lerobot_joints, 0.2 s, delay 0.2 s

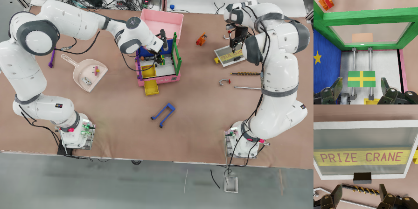R joints 29 42 -33 -91 10 100 -28, 564 -532 101, -45 -21 -87, 41 -91 0, 67. L joints -3 27 -46 -121 25 161 16, 432 12 170, 14 -39 -91, -97 -22 -6, 68. Camera -207 10 1090, 32 1 -95, 5 -100 1
{"right_j1.pos": 29.5, "right_j2.pos": 42.2, "right_j3.pos": -32.5, "right_j4.pos": -90.5, "right_j5.pos": 10.3, "right_j6.pos": 100.3, "right_j7.pos": -27.9, "right_grip.pos": 79, "left_j1.pos": -3.0, "left_j2.pos": 26.7, "left_j3.pos": -46.2, "left_j4.pos": -120.8, "left_j5.pos": 24.6, "left_j6.pos": 161.2, "left_j7.pos": 15.7, "left_grip.pos": 81}

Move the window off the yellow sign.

{"right_j1.pos": 29.5, "right_j2.pos": 42.2, "right_j3.pos": -32.5, "right_j4.pos": -90.5, "right_j5.pos": 10.3, "right_j6.pos": 100.3, "right_j7.pos": -27.9, "right_grip.pos": 79, "left_j1.pos": 4.1, "left_j2.pos": 20.0, "left_j3.pos": -54.6, "left_j4.pos": -124.6, "left_j5.pos": 17.4, "left_j6.pos": 157.4, "left_j7.pos": 19.1, "left_grip.pos": 82}
